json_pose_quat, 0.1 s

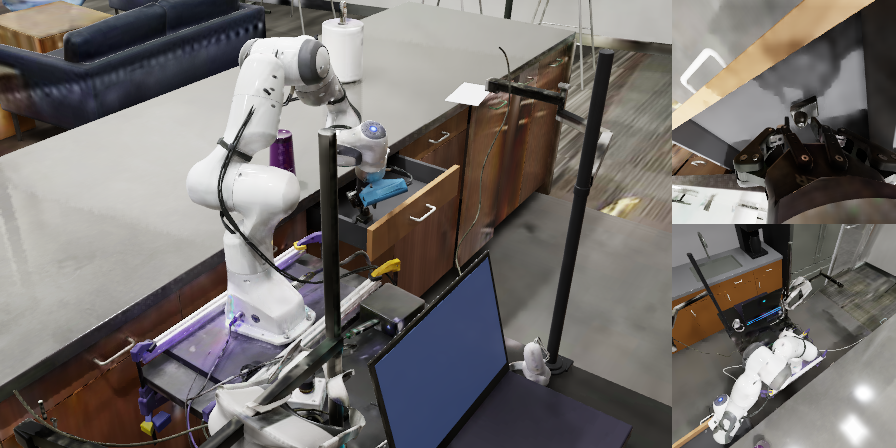R 610 90 -78, 30 24 -92, -85 51 -14, 42. Camera -980 -1005 1029, 68 52 -52, 61 -79 0
{"arm": {"position": [0.610, 0.090, -0.078], "rotation": [0.196, -0.495, 0.846, 0.030], "gripper": 0.042}}

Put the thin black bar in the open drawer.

{"arm": {"position": [0.580, 0.070, -0.014], "rotation": [0.188, -0.491, 0.850, 0.035], "gripper": 0.054}}
